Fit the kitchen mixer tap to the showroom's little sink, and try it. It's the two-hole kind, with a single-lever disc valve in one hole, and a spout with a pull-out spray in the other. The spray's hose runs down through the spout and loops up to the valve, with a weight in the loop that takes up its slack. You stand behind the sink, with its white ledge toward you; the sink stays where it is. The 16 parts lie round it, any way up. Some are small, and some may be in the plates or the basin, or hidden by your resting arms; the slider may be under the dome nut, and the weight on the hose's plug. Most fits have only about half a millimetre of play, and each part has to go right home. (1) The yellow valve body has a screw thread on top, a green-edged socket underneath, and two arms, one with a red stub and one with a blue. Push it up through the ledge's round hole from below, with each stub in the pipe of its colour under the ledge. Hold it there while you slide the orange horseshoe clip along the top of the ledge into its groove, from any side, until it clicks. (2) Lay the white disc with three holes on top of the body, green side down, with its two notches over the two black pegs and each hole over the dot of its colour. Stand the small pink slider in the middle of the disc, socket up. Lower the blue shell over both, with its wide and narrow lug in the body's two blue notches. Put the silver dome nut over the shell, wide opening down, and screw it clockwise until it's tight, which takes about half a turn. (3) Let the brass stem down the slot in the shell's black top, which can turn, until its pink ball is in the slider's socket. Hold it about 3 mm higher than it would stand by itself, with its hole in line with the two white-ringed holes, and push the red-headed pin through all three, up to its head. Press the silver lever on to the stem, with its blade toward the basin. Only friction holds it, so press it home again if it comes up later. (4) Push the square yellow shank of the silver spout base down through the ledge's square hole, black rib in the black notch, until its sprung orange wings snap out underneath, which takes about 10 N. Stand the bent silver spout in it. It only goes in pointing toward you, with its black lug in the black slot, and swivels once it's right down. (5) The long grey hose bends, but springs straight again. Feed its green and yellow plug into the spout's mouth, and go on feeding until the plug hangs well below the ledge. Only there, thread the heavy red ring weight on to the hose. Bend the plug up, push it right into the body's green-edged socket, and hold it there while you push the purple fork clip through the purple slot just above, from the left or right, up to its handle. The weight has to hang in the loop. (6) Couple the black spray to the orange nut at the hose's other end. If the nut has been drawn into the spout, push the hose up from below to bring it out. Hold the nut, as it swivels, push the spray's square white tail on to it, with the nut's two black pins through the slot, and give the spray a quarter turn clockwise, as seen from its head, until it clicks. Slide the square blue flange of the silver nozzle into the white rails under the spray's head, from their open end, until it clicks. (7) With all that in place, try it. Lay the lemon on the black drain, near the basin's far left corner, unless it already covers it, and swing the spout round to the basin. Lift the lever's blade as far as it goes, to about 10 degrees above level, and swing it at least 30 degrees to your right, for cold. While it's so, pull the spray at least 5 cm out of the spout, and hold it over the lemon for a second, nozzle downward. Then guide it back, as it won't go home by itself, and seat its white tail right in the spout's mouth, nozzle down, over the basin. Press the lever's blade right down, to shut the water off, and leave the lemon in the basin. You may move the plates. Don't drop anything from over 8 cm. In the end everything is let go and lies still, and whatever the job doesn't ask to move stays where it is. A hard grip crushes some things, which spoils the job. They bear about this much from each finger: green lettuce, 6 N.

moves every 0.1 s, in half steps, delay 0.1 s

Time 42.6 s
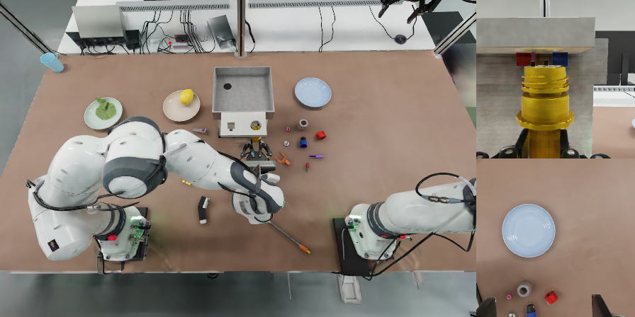C570 R623615410498600506597503475084e635567288 L517696349497499600600501503026e439609293

L490496501
L491496499
L493496496497506501490
L491496495497506501490
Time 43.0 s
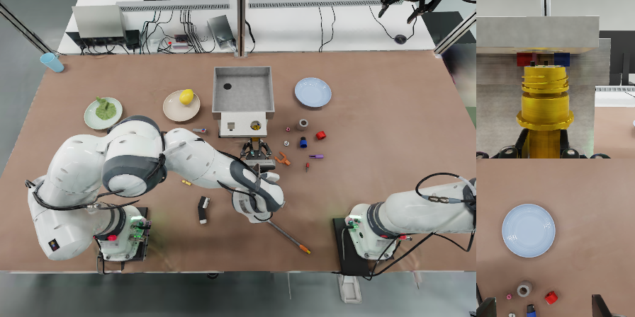C570 R623615410498600506597503475084e635567288 L517696349497499600600500503026e439609293

L491496495497506501490
L493496496
L492494498
L492494498
L492494498
L492494498
L493494496
L495494497
L497492498
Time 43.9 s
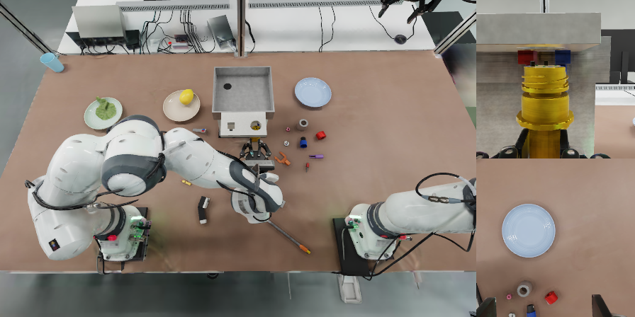C570 R623615410498600506597503475084e635567288 L517696349497499600600501503026e439609294

L497492501
L497494501
hold
hold
